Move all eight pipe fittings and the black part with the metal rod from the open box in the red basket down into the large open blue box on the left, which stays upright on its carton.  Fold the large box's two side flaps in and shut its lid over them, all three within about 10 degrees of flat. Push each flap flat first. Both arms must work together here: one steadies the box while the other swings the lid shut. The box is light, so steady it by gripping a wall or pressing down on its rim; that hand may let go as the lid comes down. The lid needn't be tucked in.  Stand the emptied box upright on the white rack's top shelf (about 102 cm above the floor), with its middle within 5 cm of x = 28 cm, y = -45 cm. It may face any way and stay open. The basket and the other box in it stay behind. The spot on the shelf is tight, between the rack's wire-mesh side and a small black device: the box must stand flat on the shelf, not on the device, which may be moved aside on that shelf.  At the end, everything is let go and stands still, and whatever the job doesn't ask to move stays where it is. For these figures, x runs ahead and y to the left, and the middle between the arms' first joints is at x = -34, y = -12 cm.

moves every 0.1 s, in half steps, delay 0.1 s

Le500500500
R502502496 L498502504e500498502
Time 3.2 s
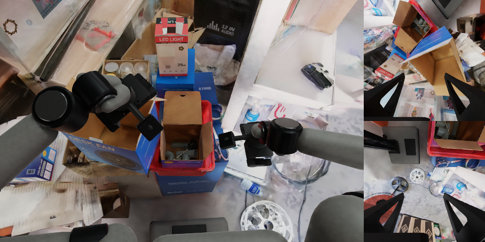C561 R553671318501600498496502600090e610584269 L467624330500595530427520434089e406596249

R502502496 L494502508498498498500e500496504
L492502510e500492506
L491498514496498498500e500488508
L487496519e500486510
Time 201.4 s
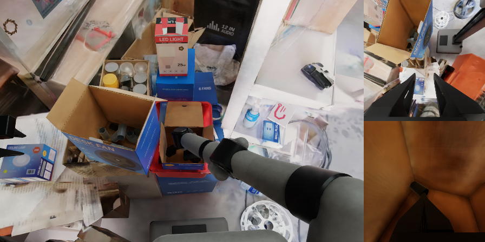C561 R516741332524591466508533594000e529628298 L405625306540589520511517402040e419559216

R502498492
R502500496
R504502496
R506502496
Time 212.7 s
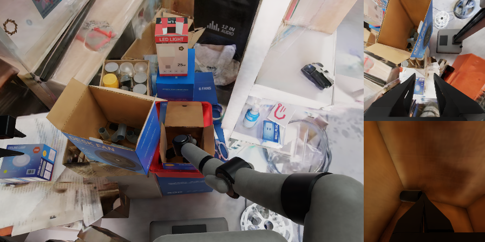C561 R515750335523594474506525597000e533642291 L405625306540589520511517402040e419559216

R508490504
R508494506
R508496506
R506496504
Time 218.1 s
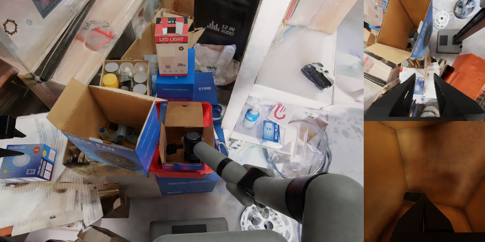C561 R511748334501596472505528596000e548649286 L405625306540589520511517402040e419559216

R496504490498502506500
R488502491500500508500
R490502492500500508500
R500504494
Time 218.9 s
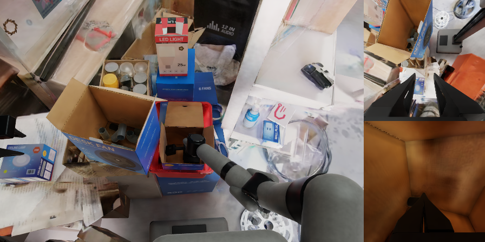C561 R507748332491596472504529596000e551651283 L405625306540589520511517402040e419559216

hold
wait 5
R500498510
R497496520500498498500
R505496520500498492500
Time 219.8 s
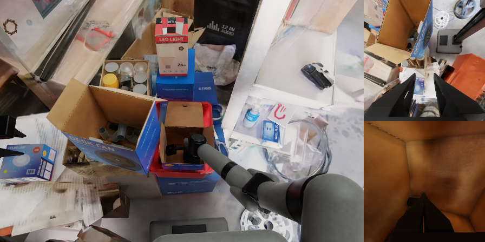C561 R508748332491595470504530595000e551651283 L405625306540589520511517402040e419559216

R503490522503496488500
R509494512501496484500
R512498501499498484500
R510498496499498486500
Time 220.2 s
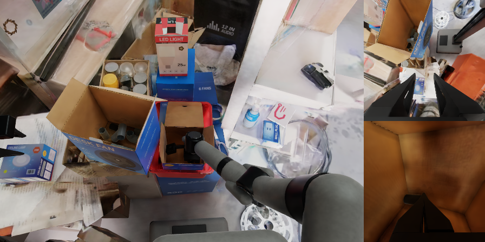C561 R510748335498596470504530595000e547649287 L405625306540589520511517402040e419559216

R510496498501498486500
R504496494500498490500
R498496492
R500496490
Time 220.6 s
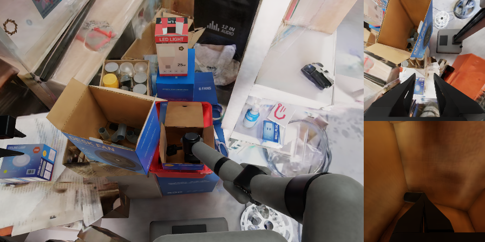C561 R511749334505596471505529596000e546648287 L405625306540589520511517402040e419559216

R502498490
R509502486
R505502488
R500500494
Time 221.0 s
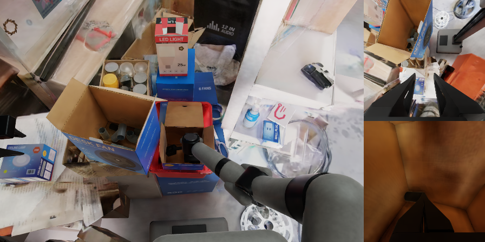C561 R511748334505596472505528596000e547648286 L405625306540589520511517402040e419559216

R498498494
R500500494
R500498496
R498498496
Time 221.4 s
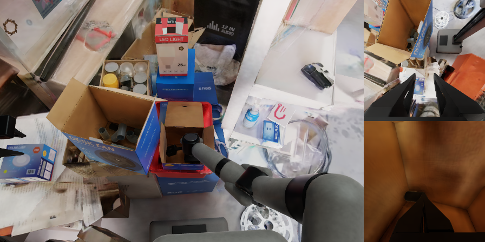C561 R512748334506596472505528596000e547648286 L405625306540589520511517402040e419559216

hold
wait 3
R500502496
R500504492
R498504492498500504500
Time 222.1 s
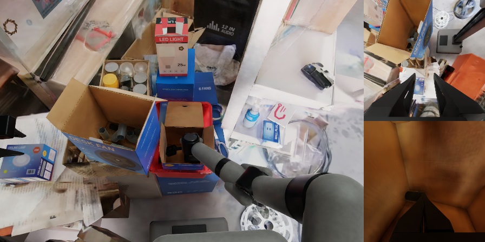C561 R511748333506596471505528596000e547648286 L405625306540589520511517402040e419559216

R498506490498502508500
R500506490498502510500
R498508490498502510500
R496508490498502510500
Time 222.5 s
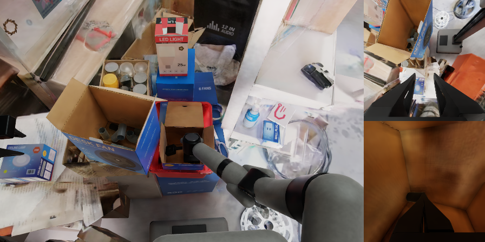C561 R510747333502596472504528596000e549649285 L405625306540589520511517402040e419559216

R492508490498502510500
R496510490500502508500
R498510490500502506500
R496510490500502508500
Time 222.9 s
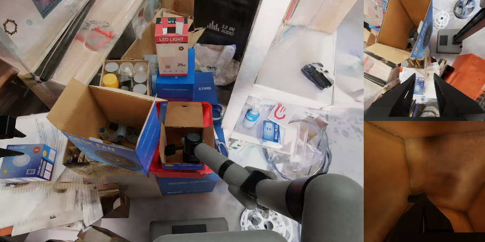C561 R508747333497596472503529596000e550650284 L405625306540589520511517402040e419559216

R494508492500502510500
R496508492500502506500
R502508494
R502508496
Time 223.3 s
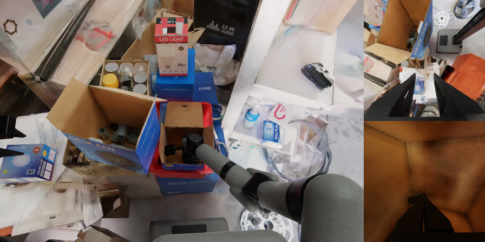C561 R507747332493596472503529596000e551651283 L405625306540589520511517402040e419559216

R504508496
R504508496
R504508496
R502508494
R502506494
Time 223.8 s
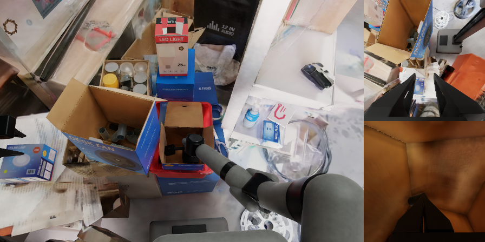C561 R507747332492596472503528596000e551651283 L405625306540589520511517402040e419559216

R504506494
R504504496
R504504496
R504504496
R504504496
R504504494
R504504496
R504504496
R504504496
R504504496
R504502502498500502500
R506500508
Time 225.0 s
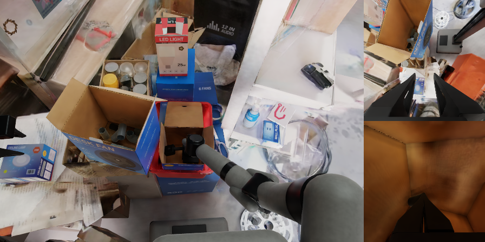C561 R507747332492596472502528596000e551652283 L405625306540589520511517402040e419559216

R506492508500502502500
R504482506500502502500
R500476500496500504500
R496474496492500502500
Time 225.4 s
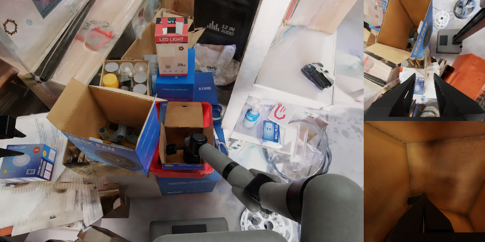C561 R507747332488595471503530595000e553652283 L405625306540589520511517402040e419559216

R494480492490500500500
R496488490492500500500
R499494488492500500500
R497496486492500500500
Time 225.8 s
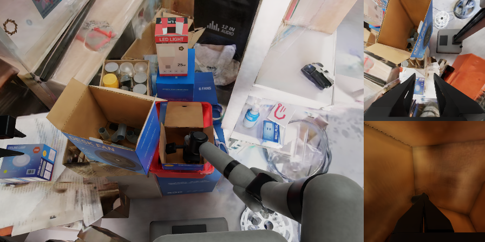C561 R506744331487593467502534594000e554651283 L405625306540589520511517402040e419559216

R499500486492498500500
R501504486492498498500
R505506484492498498500
R507506484494500498500
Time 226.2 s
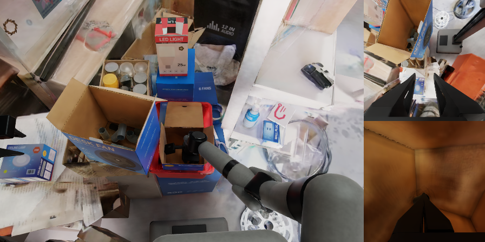C561 R505744330487593464502536593000e553651284 L405625306540589520511517402040e419559216

R509506486494500496500e502490510
R509506486494500496500e502490510
R509504488
R509506488
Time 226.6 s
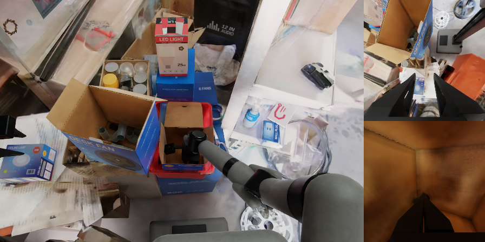C561 R505744330487592463502537593000e553650285 L405625306540589520511517402040e419559216

R509506488
R509506488
R509506488
R507506488
R509506488
R507504488
R509506488
R509506488
R509506488
R507504486498500502500
R507502484498502506500
R507498486498500506500
R502490500500500504500
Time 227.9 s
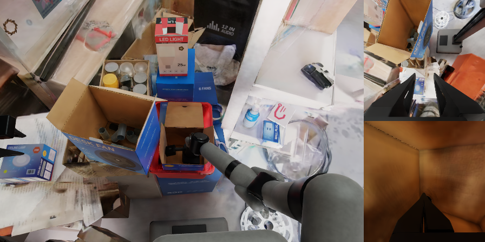C561 R506745326483590461502540592000e555651283 L405625306540589520511517402040e419559216

R491476514502500506500
R483472515500500508500
R487478515
R489482516
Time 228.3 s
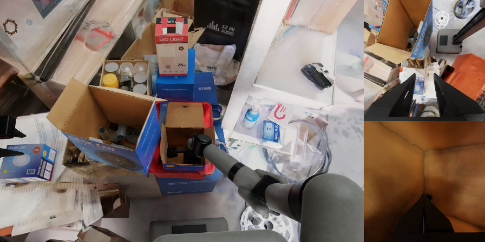C561 R506745324480589459501543591000e557652282 L405625306540589520511517402040e419559216

R491482518
R491484518
R491484518
R491484518
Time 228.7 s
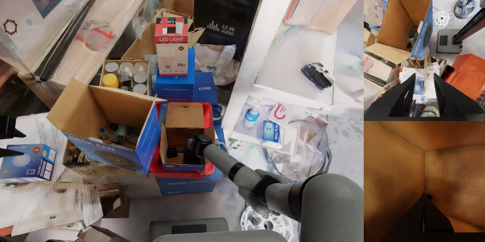C561 R506744324480589458501543590000e557652282 L405625306540589520511517402040e419559216

R493486518
R495490514
R498494510
R500496506
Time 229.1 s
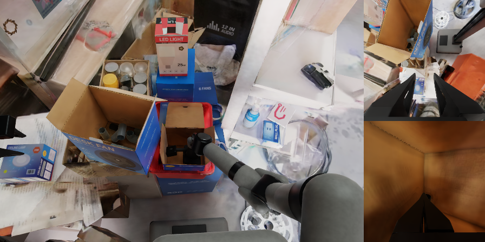C561 R505743325480589459501542591000e557652282 L405625306540589520511517402040e419559216

hold
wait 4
R504498506504498492500
R508496510509496486500
R506496508506496490500
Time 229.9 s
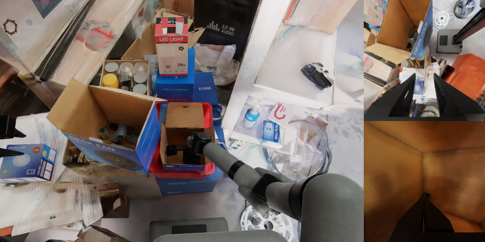C561 R506743326482590460501541591000e557651283 L405625306540589520511517402040e419559216

R504502504506496490520
R510506502507496486520
R506506498507498488513
R508506500506498490522
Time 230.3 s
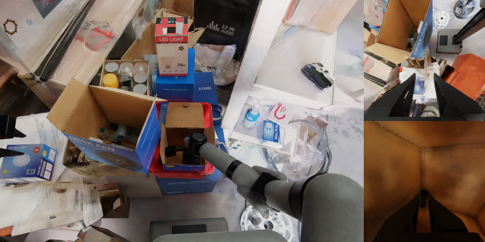C561 R507742327490592463501537593019e556650284 L405625306540589520511517402040e419559216

R510506504509498488521e496490510
R512506507509498486511e495488512
R508502506506500490500
R502500506
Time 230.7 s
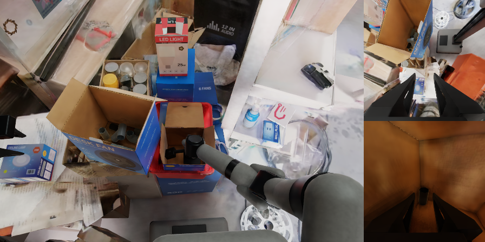C561 R509743327497594466503534594040e556649285 L405625306540589520511517402040e419559216

hold
R500502504
R502502504
R500502502
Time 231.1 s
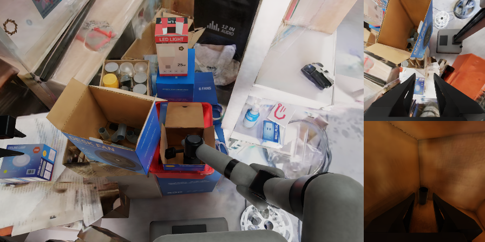C561 R509743327498594467503533594040e555649285 L405625306540589520511517402040e419559216

hold
hold
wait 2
R504508500498500502500
R508516502
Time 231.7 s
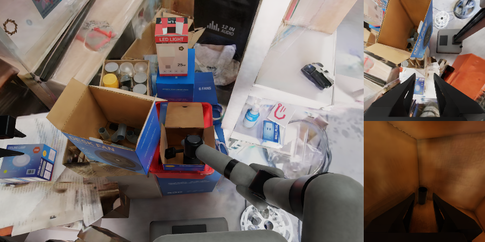C561 R509744327499595468503532595040e555649285 L405625306540589520511517402040e419559216

R508518502
R504516504498500498500
R498512502500498498500
R496508504
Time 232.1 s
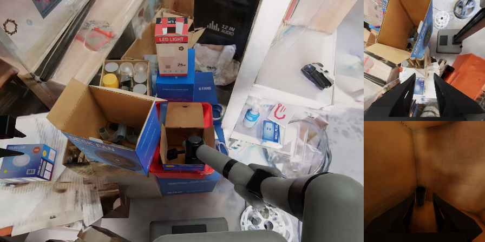C561 R511747327501594467504533594040e553649285 L405625306540589520511517402040e419559216

R497502512
R501500516502500502500
R501498520504500502500
R501496524506500502500
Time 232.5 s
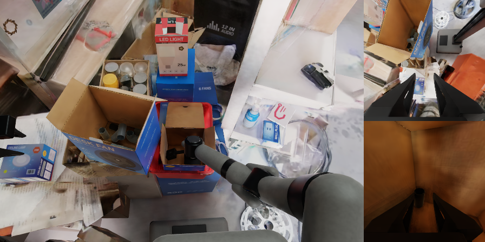C561 R510748328500594467503533594040e551648286 L405625306540589520511517402040e419559216

R503498530508500500500
R507500530510500500500
R509494526508498500500
R509490516
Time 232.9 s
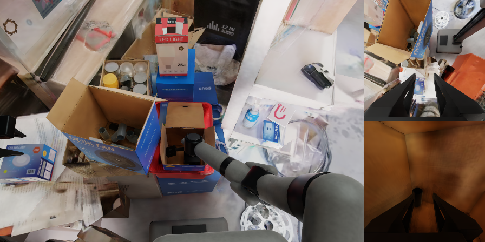C561 R510747332500596471503529596041e551648287 L405625306540589520511517402040e419559216

R508486494498500502500
R507484480
R505492474494502502500
R505498478494502502500
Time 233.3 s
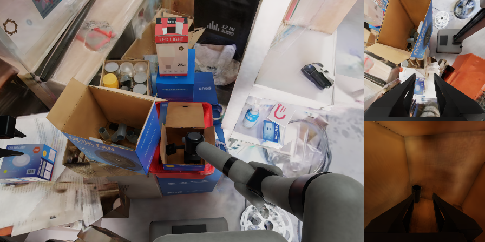C561 R510744333499597474502526597040e554648286 L405625306540589520511517402040e419559216

R505502478494502502500
R499500478494500502500
R499500478494500502500
R501500480494502502500
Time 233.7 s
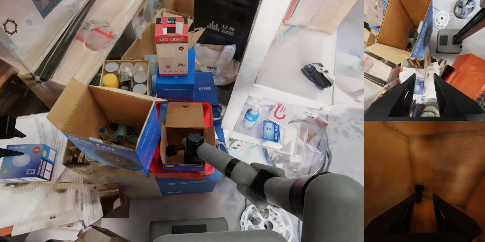C561 R510743332499596473502527596040e556649285 L405625306540589520511517402040e419559216

R503502484494502502500
R505504486494502500500
R503502488
R503502488
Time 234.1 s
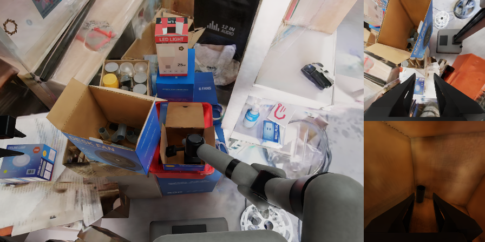C561 R510743331499596473502527596040e556649285 L405625306540589520511517402040e419559216

R503502488
R500502492
R502502494
R502502496
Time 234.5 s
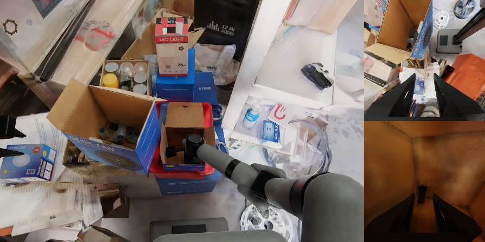C561 R510743330498596471503529596040e556649285 L405625306540589520511517402040e419559216

hold
hold
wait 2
R502502496498500498500
R502506492496502494500
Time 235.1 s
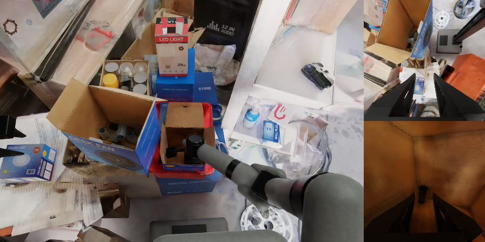C561 R510743329499596471503529596040e556649285 L405625306540589520511517402040e419559216

R502510492496502492500
R494508498498500496500
R492502504
R496504506
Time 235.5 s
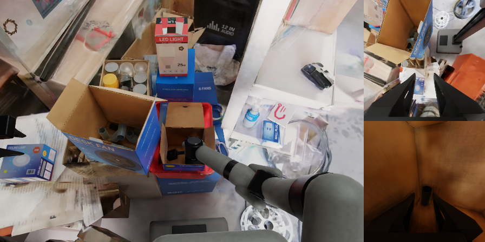C561 R512746326502594467506533594040e554649285 L405625306540589520511517402040e419559216

R498508506500498498500
R498510504
R498510504
R498510504
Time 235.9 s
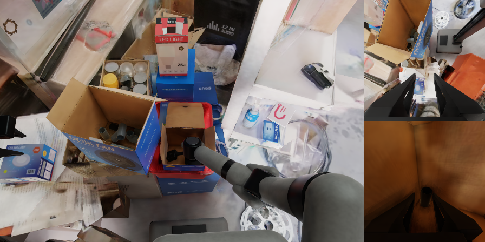C561 R512747326503594466506534594040e552648286 L405625306540589520511517402040e419559216

R498512504
R498510504504500500495
R500508506504500500495
R498504508504500500492
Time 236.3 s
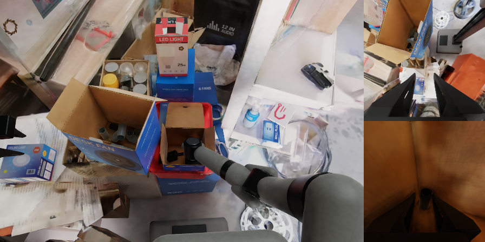C561 R512749326503594466506534594036e551649286 L405625306540589520511517402040e419559216

R498500510504498500492
R496498510504498500492
R495498512504498500492
R495498512504498500492
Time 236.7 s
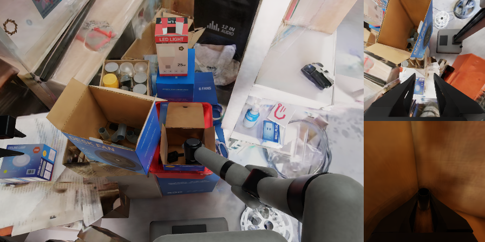C561 R513750325504594465507534594026e551649285 L405625306540589520511517402040e419559216

R496498510504498502492
R496498510504498502495
R496498510504498500506
R498498508
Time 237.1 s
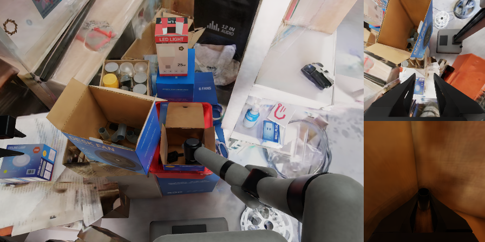C561 R513750325504594465506534594025e551649285 L405625306540589520511517402040e419559216

R496498508
R498498508
R498498508
R498498506
R498500504
R498500504
R498498504
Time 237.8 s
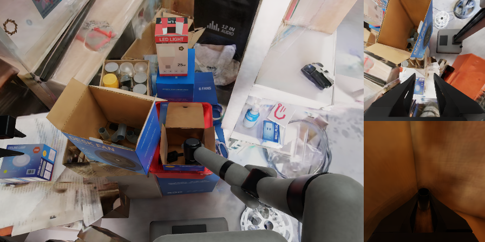C561 R512750326504594467506533594025e550649285 L405625306540589520511517402040e419559216

hold
R500500494
R502500494
R502500496
R502500496
R502502494
R502502496
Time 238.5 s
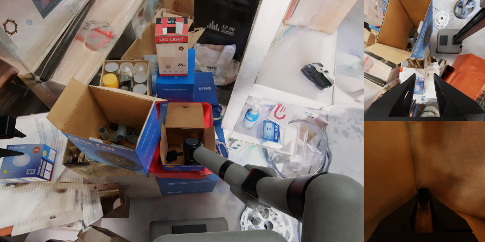C561 R512749327504595468505532595025e551649286 L405625306540589520511517402040e419559216

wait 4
R506486502
R512472507
R509454512502502502500
R508446510500502506500
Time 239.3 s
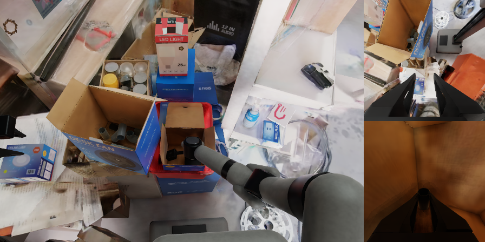C561 R512745327503594467505533594025e554648286 L405625306540589520511517402040e419559216

R499438512499502512500
R499438514501502512500
R501436512504498508500
R502436508504496506500e543466518
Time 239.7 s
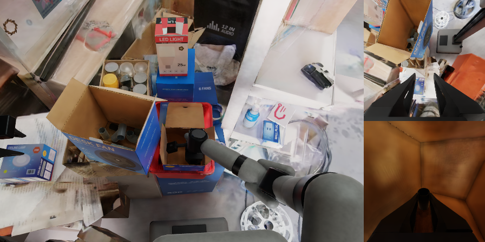C561 R510733330495595468502532595025e563646286 L405625306540589520511517402040e419559216

R504428508506498504500e545460520
R511422519510500502500
R511414519510502504500
R510414506506502504500
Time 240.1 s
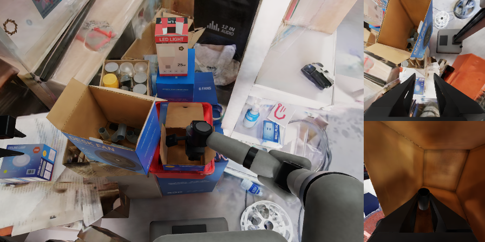C561 R510718332491595472498528596025e571639289 L405625306540589520511517402040e419559216

R510404504506502504500e545440520
R508394506508502504500e543428526
R511380515506504502500
R514374509500508500500
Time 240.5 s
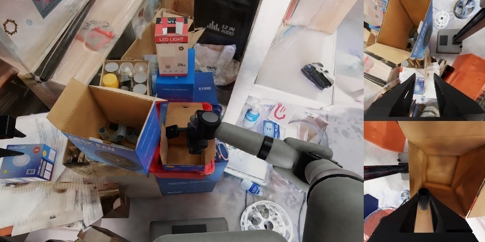C561 R510698332487596474498526597025e579629292 L405625306540589520511517402040e419559216

R510376496492510502500
R504374496492510504500
R496376496492510504500e511404525
R492372500494512502500e503398524
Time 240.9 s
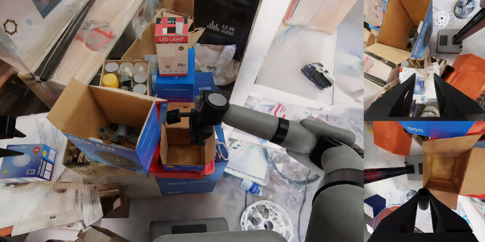C561 R510674329483593468502533594025e583615297 L405625306540589520511517402040e419559216

R486372507498512500500
R476374497494510504500
R464378494494512504500
R452376494494512504500e461406516
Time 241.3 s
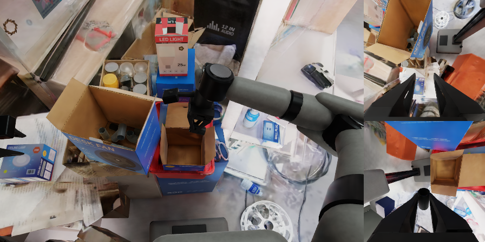C561 R507649329479591465509538592025e581597301 L405625306540589520511517402040e419559216

R440382495494510502500
R434388503500512500500
R414402492496510502500
R404414495498510502500
